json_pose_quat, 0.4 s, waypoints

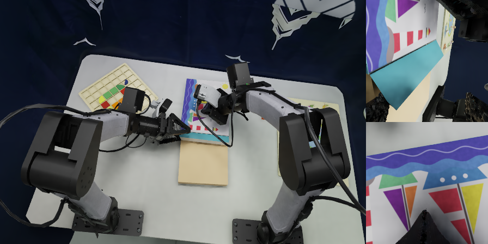R 365 -32 48, 13 57 -81, 97 -23 0, 0. L 267 37 79, 3 -92 -39, 3 -38 92, 71. Camera -13 22 793, 41 2 -91, 8 -100 1
{"right": {"position": [0.365, -0.032, 0.048], "rotation": [0.191, -0.747, -0.590, -0.239], "gripper": 0.000}, "left": {"position": [0.267, 0.037, 0.079], "rotation": [0.554, 0.832, 0.021, 0.003], "gripper": 0.071}}

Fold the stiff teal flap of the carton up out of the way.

{"right": {"position": [0.361, -0.037, 0.035], "rotation": [0.188, -0.757, -0.588, -0.217]}, "left": {"position": [0.269, 0.033, 0.087], "rotation": [0.567, 0.824, 0.003, 0.011], "gripper": 0.070}}
